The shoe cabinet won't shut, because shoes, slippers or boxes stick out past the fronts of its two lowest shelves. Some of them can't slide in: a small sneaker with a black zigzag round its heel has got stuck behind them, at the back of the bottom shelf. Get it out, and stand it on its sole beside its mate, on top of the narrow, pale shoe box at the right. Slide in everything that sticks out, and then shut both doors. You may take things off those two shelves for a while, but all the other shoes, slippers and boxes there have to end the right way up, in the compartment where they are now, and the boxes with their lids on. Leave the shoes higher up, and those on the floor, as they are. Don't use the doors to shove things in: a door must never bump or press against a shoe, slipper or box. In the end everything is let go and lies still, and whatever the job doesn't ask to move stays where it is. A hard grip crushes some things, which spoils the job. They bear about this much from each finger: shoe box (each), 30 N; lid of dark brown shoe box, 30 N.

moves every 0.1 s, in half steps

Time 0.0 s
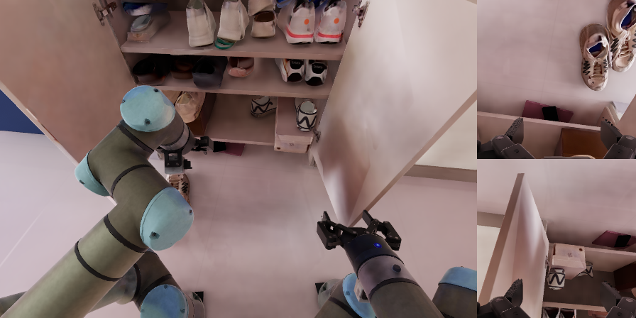C551 R559627306506551586400506504088 L460626356498588547400500496088

L501498516508502500493
L503496530516504501493
L507490570538510500472
L509486601554514499478
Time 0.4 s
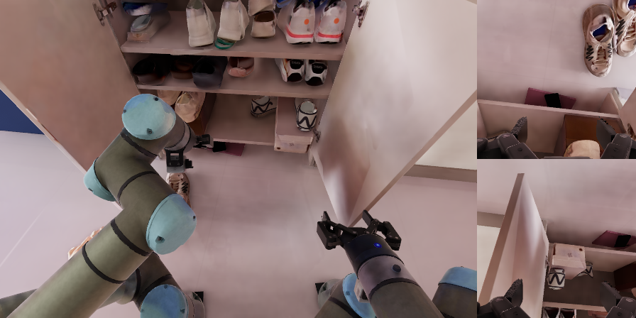C551 R559627306506551586400506504088 L461625364501580559400501500073

L510486627570518497460
L510486627570518497470
L506494584548512498477
L508486588542512498463
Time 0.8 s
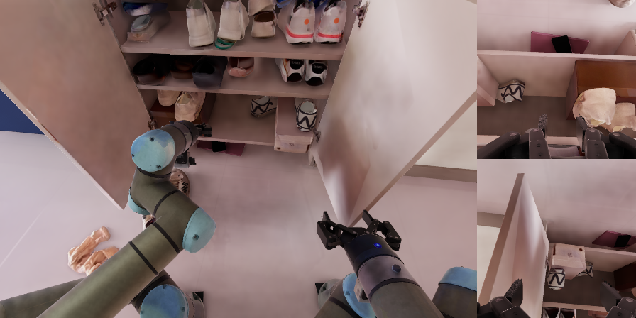C551 R559627306506551586400506504088 L463622383509553584401501510036

L505486556526508497474
L508480596540512496475
L513462605534514496480
L517448643534518496490
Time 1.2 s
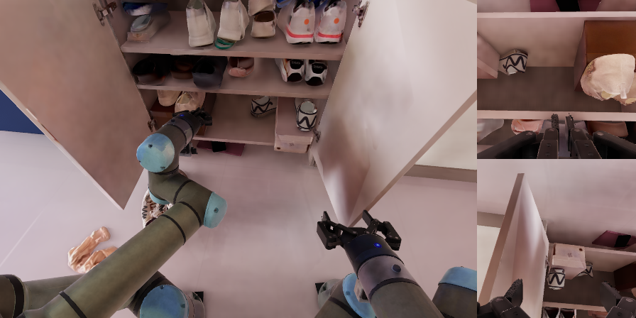C551 R559627306506551586400506504088 L465617401518532593402500518006

L520452625516514497490
L517470613506508498500
L512490589
L508494578
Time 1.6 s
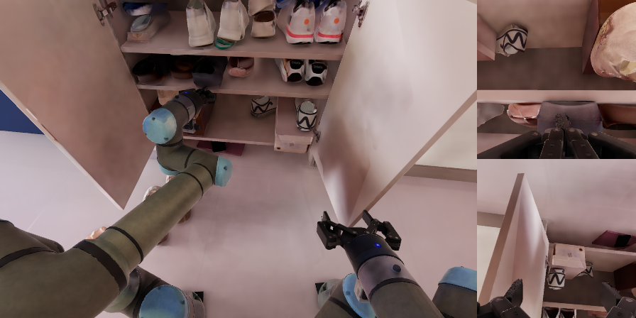C551 R559627306506551586400506504088 L468612420523528593403500523001

L507500566
L507498564
L507500562
L505500562
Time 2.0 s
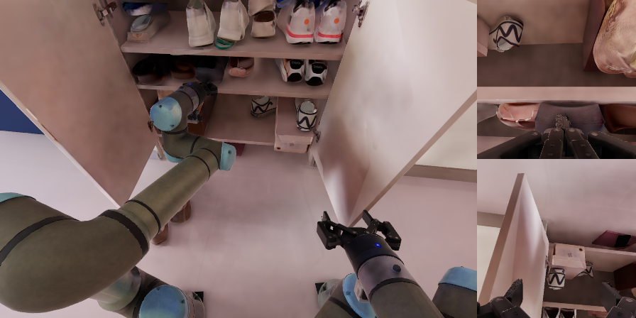C551 R559627306506551586400506504088 L469612431523528593403500523001

L505498562
L505500562
L506500552
L504500544
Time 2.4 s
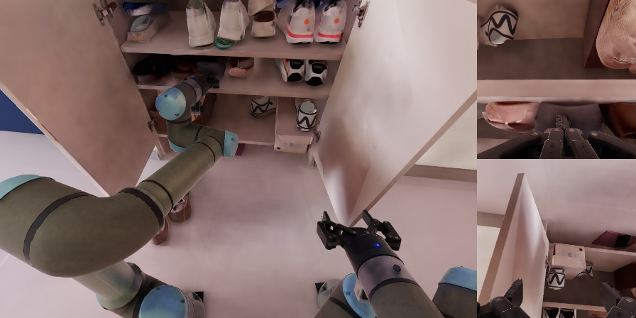C551 R559627306506551586400506504088 L470612441523528593403500523001

L498498508
L493498480
L485498431
L480494409
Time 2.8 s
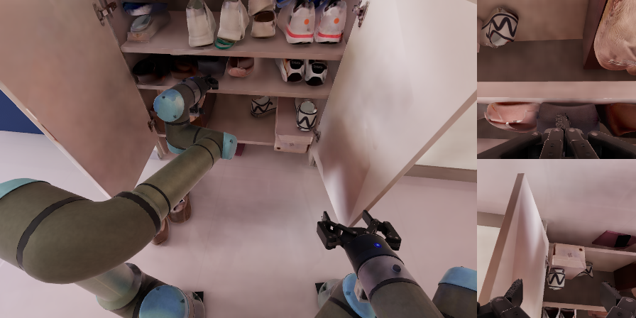C551 R559627306506551586400506504088 L468612436523528593403500523001

L466510406
L458526422498500500500
L433562435494498502500
L417584436492498502500
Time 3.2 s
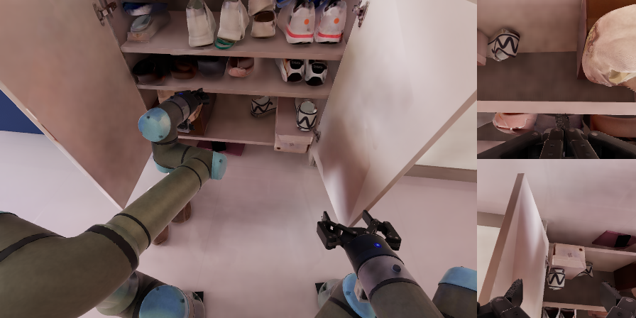C551 R559627306506551586400506504088 L460619422522530593403500523001

L401602443492498502500
L400604447494500502500
L403598465494498502500
L409594482494498502500
